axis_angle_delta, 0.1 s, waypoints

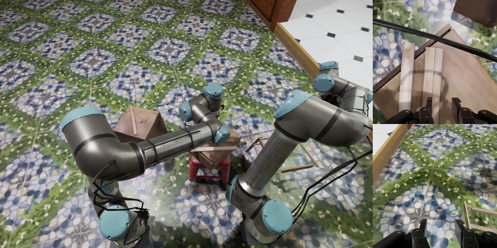R 444 -740 436, -54 -26 -80, -36 93 -7, 45. L 426 -90 430, 0 0 -100, 100 7 0, 32. Camera -127 20 1312, 57 0 -82, -3 -100 -2

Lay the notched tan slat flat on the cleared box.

right position: 0.0 0.0 0.1; rotation: -0.36 -0.79 -0.50 0.8; gripper: 4.5
left position: 0.8 0.3 -0.1; rotation: 0.84 -0.07 0.54 0.4; gripper: 3.3
